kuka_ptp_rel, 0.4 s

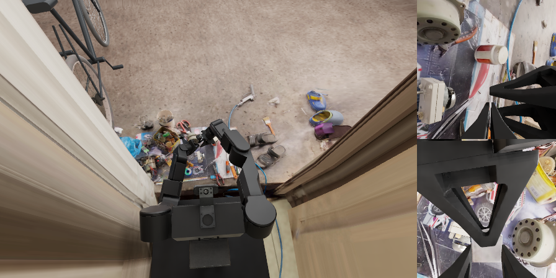R joints -69 -2 79 -20 19 69 -40, 545 20 158, -18 60 -78, 91 40 10, 28. L joints 24 1 -13 80 56 29 -58, 535 40 162, 50 -62 -60, 18 -60 78, 1. Camera -134 7 1438, 49 -3 -87, -5 -100 0

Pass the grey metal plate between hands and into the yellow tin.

R: PTP_REL {A1 -0.13, A2 -0.30, A3 0.42, A4 0.51, A5 0.32, A6 0.12, A7 -0.43}
R: GRIP(42.3)
L: PTP_REL {A1 0.00, A2 0.00, A3 0.00, A4 0.02, A5 0.00, A6 0.15, A7 0.00}
L: GRIP(0.0)
